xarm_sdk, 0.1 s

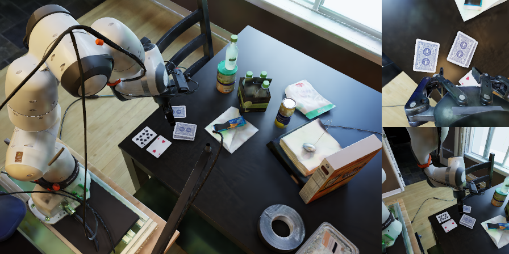R 438 -116 63, -1 -28 -96, -61 -76 23, 70. Camera -122 -636 1171, 44 33 -84, 60 -80 0
arm.set_servo_cartesian([437.8, -116.0, 62.9, 166.6, -9.2, -36.7])
arm.set_gripper_position(677)

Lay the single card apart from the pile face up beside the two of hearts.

arm.set_servo_cartesian([473.3, -103.1, 52.3, 177.3, -2.8, -45.8])
arm.set_gripper_position(675)
